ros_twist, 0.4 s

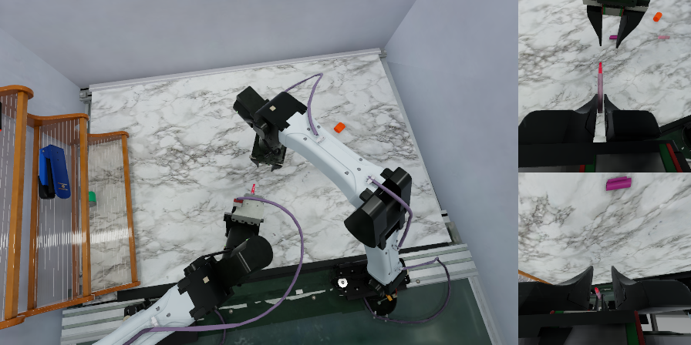R 349 -49 117, 7 1 -100, -39 -92 -4, 38. L 227 16 132, 81 -30 -50, -34 -94 1, 11. Camera 149 -1 766, 27 -4 -96, -16 -99 0

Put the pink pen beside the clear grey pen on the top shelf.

right_twist: {linear: {x: 0.007, y: -0.007, z: -0.003}, angular: {x: 0.00, y: 0.00, z: 0.16}}
right_gripper: {position: 0.039}
left_twist: {linear: {x: 0.004, y: 0.093, z: 0.060}, angular: {x: 0.03, y: -0.02, z: 0.01}}
left_gripper: {position: 0.000}
